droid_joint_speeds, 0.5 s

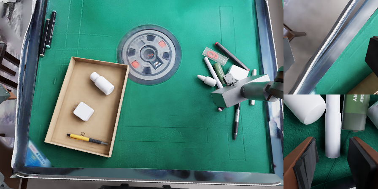R joints -21 55 5 -79 65 64 36, 536 -270 21, 26 12 -96, 41 -91 0, 31. L joints -115 -107 73 -118 24 120 -26, 460 451 92, 26 1 -96, 63 -76 17, 72. Camera 337 -16 758, 24 4 -97, 3 -100 -3

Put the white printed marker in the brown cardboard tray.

[-0.01, 0.00, 0.00, 0.00, 0.00, -0.02, 0.01, 0.66, 0.00, 0.00, 0.00, 0.00, 0.00, 0.00, 0.00, 0.00]
